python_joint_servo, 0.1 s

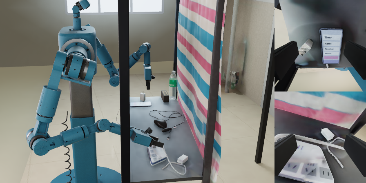R joints 71 -81 68 116 -30 -35 -156, 384 -394 107, 90 7 -42, 15 -98 15, 72. L joints -117 -88 108 -110 -14 133 -21, 468 399 130, 4 -2 -100, -9 -100 2, 72. Camera 87 -1768 890, 13 93 -34, 99 -14 0
right.servo_j([1.239, -1.420, 1.184, 2.029, -0.526, -0.619, -2.717])
right.gripper.move(0.072)
left.servo_j([-2.045, -1.541, 1.891, -1.925, -0.245, 2.313, -0.359])
left.gripper.move(0.072)

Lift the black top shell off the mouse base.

right.servo_j([1.383, -1.325, 1.055, 2.070, -0.383, -0.752, -2.528])
left.servo_j([-2.027, -1.584, 1.986, -1.942, -0.258, 2.275, -0.303])
